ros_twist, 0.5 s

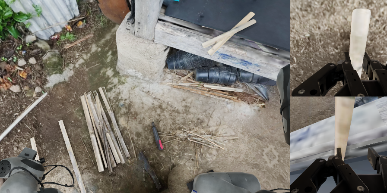R 246 -791 552, 14 -51 -85, 97 26 0, 48. L 524 476 41, 15 0 -99, 1 100 0, 24. Camera 144 -8 1271, 36 -18 -91, -45 -89 0

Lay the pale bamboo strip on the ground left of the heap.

right_twist: {linear: {x: -0.011, y: -0.051, z: -0.027}, angular: {x: 0.00, y: 0.00, z: -0.01}}
right_gripper: {position: 0.048}
left_twist: {linear: {x: -0.001, y: 0.000, z: -0.024}, angular: {x: 0.01, y: 0.01, z: 0.00}}
left_gripper: {position: 0.000}
